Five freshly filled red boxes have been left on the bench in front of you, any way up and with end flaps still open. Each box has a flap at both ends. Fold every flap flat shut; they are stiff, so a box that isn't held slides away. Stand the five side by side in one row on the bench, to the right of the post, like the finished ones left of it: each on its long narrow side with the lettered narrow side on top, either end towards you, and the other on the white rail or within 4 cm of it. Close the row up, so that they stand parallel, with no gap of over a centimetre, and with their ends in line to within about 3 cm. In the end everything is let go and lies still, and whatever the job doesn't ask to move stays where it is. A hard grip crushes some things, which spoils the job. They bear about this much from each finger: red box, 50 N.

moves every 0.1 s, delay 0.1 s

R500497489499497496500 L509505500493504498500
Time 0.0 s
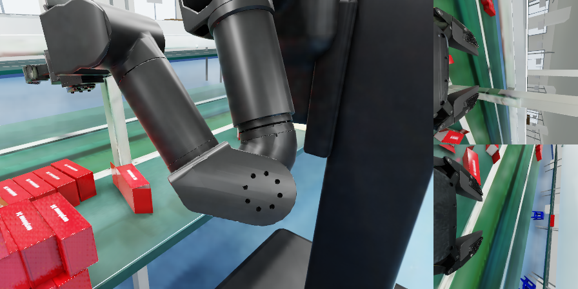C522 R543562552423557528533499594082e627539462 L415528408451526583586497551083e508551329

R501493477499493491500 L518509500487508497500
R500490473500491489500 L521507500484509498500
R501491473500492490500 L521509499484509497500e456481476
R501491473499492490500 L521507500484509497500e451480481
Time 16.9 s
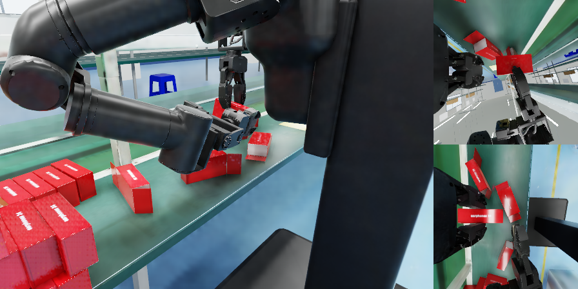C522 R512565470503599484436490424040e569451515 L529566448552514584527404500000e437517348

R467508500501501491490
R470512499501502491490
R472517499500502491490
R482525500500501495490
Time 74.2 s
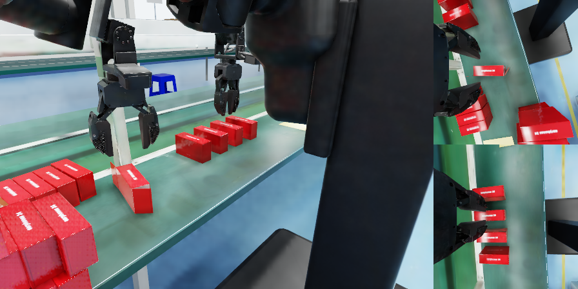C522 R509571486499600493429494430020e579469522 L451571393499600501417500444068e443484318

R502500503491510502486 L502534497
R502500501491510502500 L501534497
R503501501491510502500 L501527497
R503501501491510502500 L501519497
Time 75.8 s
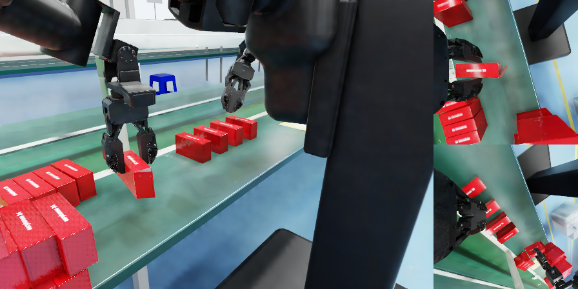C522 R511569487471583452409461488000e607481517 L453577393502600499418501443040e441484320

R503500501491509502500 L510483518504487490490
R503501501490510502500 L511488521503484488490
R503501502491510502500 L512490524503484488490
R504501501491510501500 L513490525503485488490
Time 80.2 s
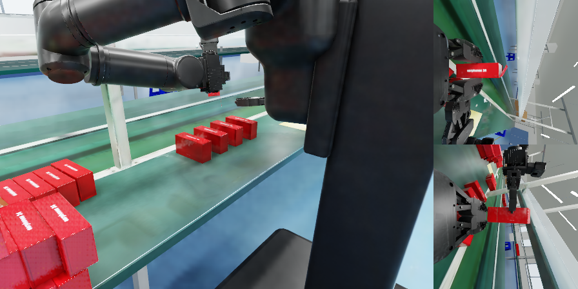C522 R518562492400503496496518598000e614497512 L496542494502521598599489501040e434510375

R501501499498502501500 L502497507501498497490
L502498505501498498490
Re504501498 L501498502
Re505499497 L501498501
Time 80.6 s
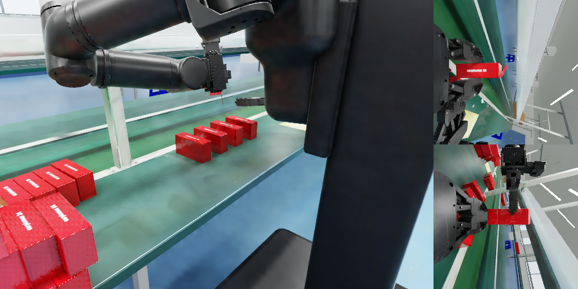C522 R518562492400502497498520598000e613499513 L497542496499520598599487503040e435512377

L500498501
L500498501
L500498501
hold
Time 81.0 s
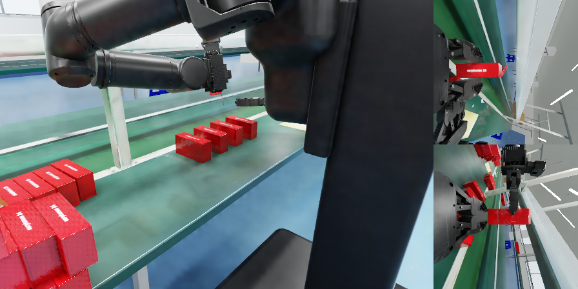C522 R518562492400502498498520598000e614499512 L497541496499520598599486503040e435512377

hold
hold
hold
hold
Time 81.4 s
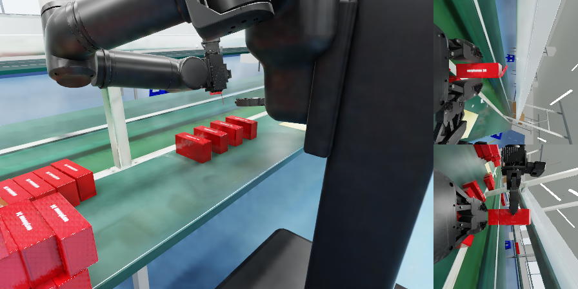C522 R518562492400502497498520598000e614499512 L497541496499519598599486503040e435512377

R486501501
R472502501
R464499499
R465499499
R467492500
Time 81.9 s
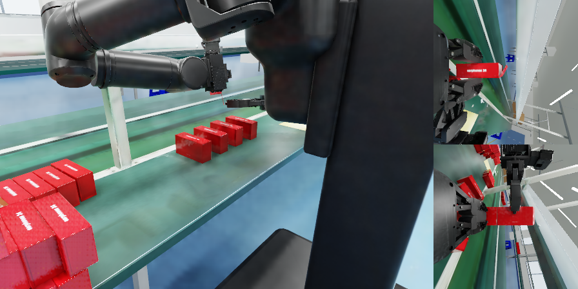C522 R507564492400503498498520598000e608500515 L497541496499519598599486503040e435512377

R469483502
R479482502 L501501500
R489485501 L502503499
R497494500 L501502499
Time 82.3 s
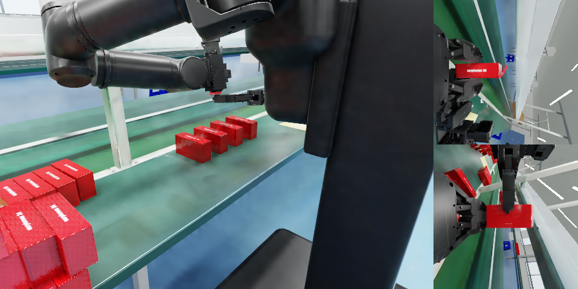C522 R497559493400502497498520598000e604499516 L496541496499519598599486503040e435512377

R500499499 L500502499
R510505498 L500502500
R521511498
R529510500
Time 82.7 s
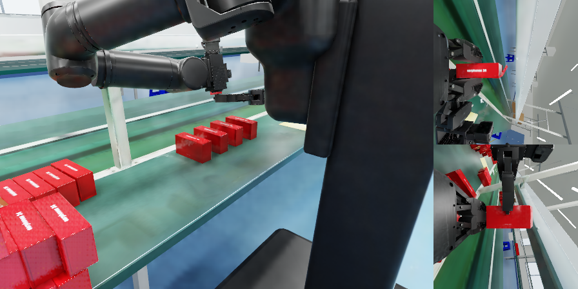C522 R500559492400502497497520598000e606499516 L497541496500519598599486503040e435512377

R534506501
R533494502
R531485504499500498500
R517487504e538483480
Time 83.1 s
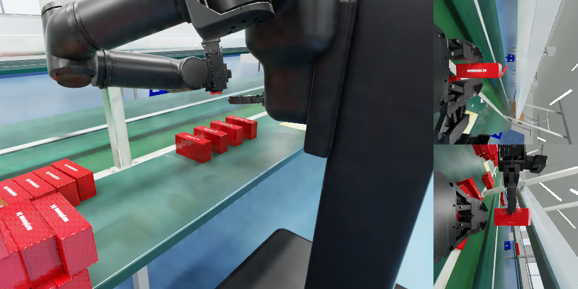C522 R513560493400503496497520598000e616497511 L497541496500519598599486503040e435512377

R503479505500501497500 L500507498
R496468506501499495500 L502515497
R494464507500500497500 L503516497
R491462506501499498500e530486461 L503516496
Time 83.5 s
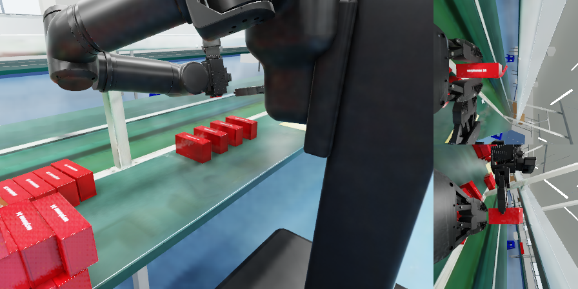C522 R516552495401510496499521598000e636488495 L497545496499519598599487503040e436514377

R493463506501499496500e525485463 L503517496
R494466506501499497500 L503516496
R493466503501498497500 L503513497
R493466505501499495500 L503511498
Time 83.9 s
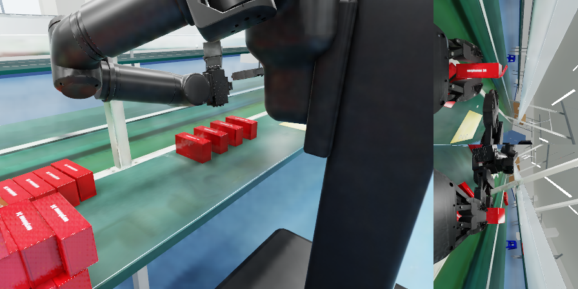C522 R514540498401516495499521598000e645483483 L498551494499519598599487503040e437517376

R493466504502499496500 L502512498
R482477501502498498500 L502506498
R470486500501499498500
R465495498
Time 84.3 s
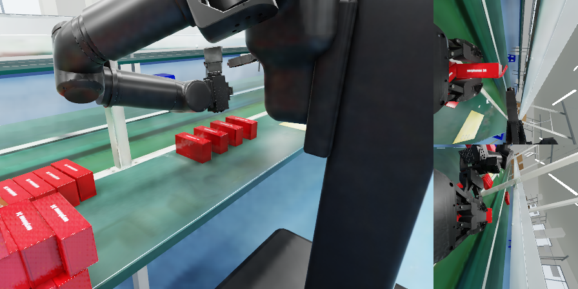C522 R509530500403522495500521598000e646479481 L498554494499520598599487503040e438519376

R466502496
R473516496
R479523495
R489520496 L500498500
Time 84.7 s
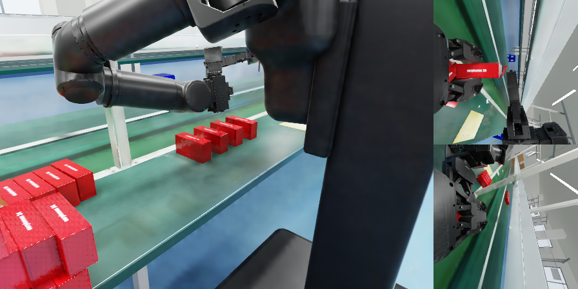C522 R496532498403522494499520598000e638483494 L498554494499520598599487503040e438519376

R497514497 L501497501
R500504500 L500498500
R501499501 L500499500
R510492503
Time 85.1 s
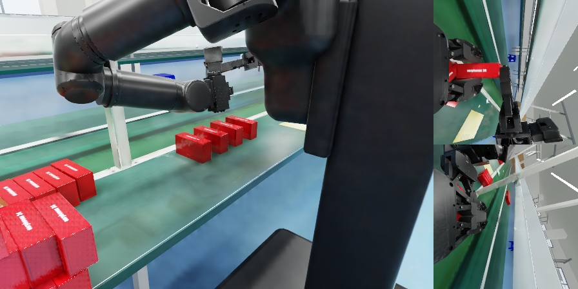C522 R494536497403522494499520598000e635485498 L498554494499520598599486503040e438519376

R516488503
R515487503
R512491501
R511495501
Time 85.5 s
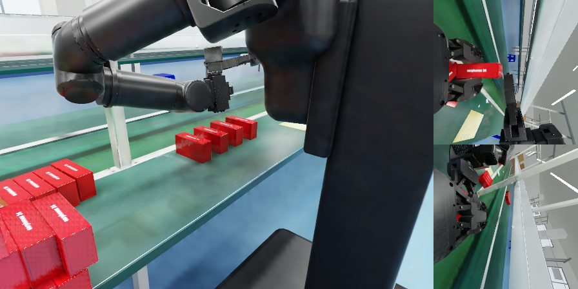C522 R500532498403523494499520598000e640483491 L498554494500519598599486503040e438519376

R510498500e509501486
R508498500e507502488
R506497500
R505498500
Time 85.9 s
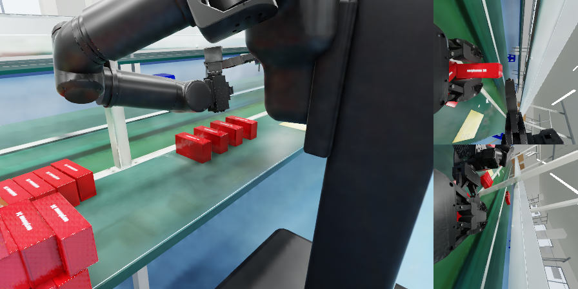C522 R504531499403523494499520598000e643482486 L498554494500519598599486503040e438519376

R505498500
R505499500
R505499500
R503499499
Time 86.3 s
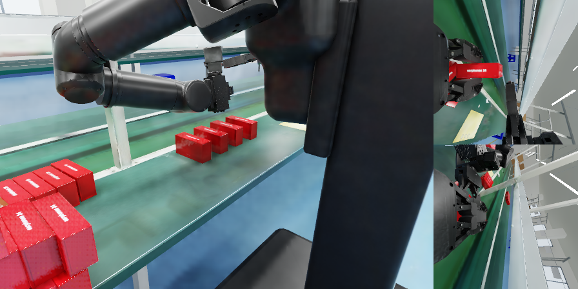C522 R506531499403523494499521598000e645482483 L498554494500519598599486503040e438519376

hold
hold
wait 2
R505499500 L494503490493497497490
R510498501 L488506480486494495490
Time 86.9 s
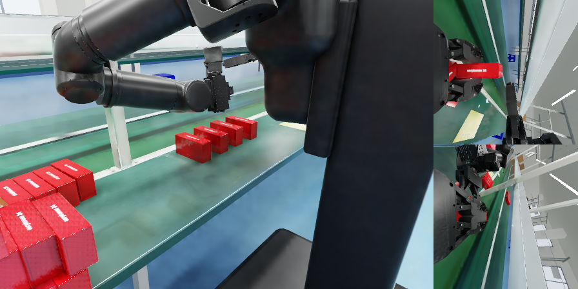C522 R507530499403523494499520598000e645481482 L498555493499522598599485505040e438518375

R512508504504494495540 L486504476484493494490
R511519505507489490540 L486503476485493494490
R511524510509488489540 L486504476485493494490
R511524509509488489540 L486505476484493494490
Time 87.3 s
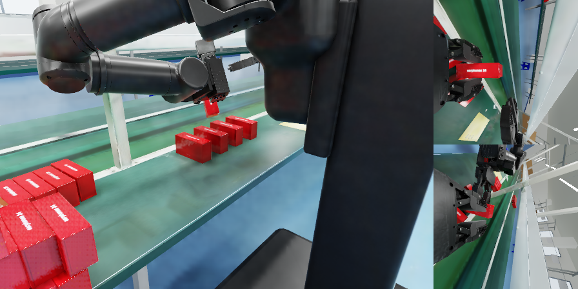C522 R512535499406532485489515598031e646480482 L492558483492544589596479519040e434513371

R512525510509488488533 L486504477484494495490
R511524509509487488522 L486503477485494495490
R511523509509488489510 L486503476485493494490
R511523509509488489500 L486504476484493494490
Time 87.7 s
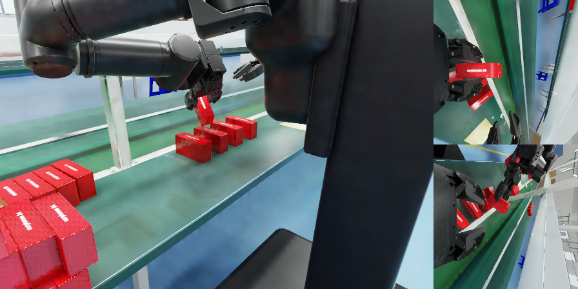C522 R517546502418550474472505596067e642479488 L486561472488565575591477534040e431506367

R511524508508488488500 L486503477485493495490
R510523508508488489500 L485502477485493495490
R511523508508488489500 L486504475484493494490
R511524508508488488500 L484504476485493495490
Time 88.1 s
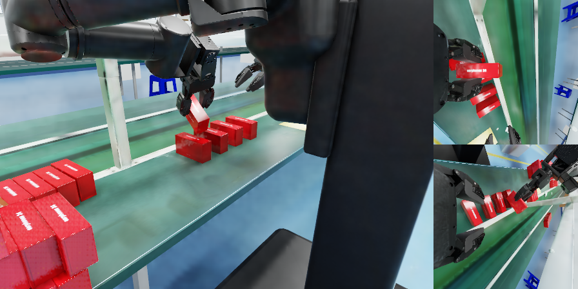C522 R522556505433567467455500589069e638480494 L481563461488582556584479549040e430499365

R511523508508487488500 L483504477485493495490
R511523507508487489500 L484505477484493494490
R511523508509488489500 L484504477484493494490
R511524507508488489500 L484504476484493495490
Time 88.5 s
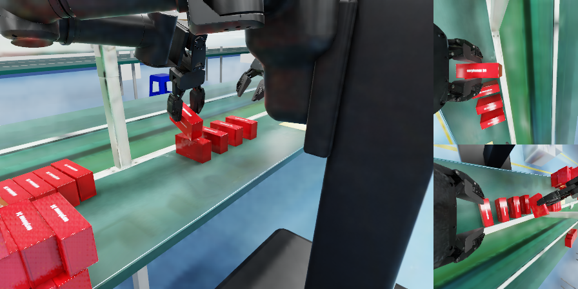C522 R527566508453581465439498579069e632481501 L475566451492594534577484562040e429494363

R510523506508487489500 L484505476484493495490
R511524506508488488500 L484506477484493494490e498483501
R505513503504493493500 L486508479485493494490e499485504
R500503500 L487511481485493496490
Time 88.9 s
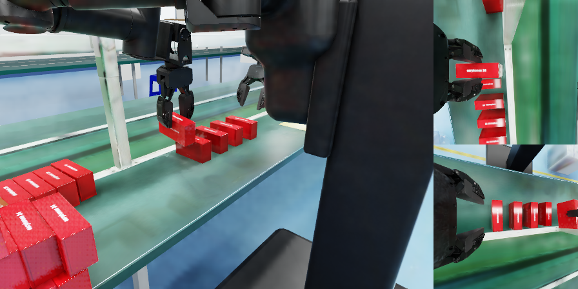C522 R532575510473591469426501567069e626484506 L469568440498599511569493572040e428490362

L492522486491497498490
L496530493
L500534493
L501534495e501506507
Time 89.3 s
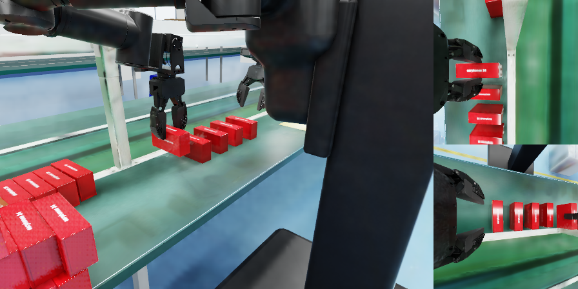C522 R532576510474591469425501567069e625484507 L466577437500600502565499576040e428490363

L503526497e500502508
L500518497
L499509499
L501506498
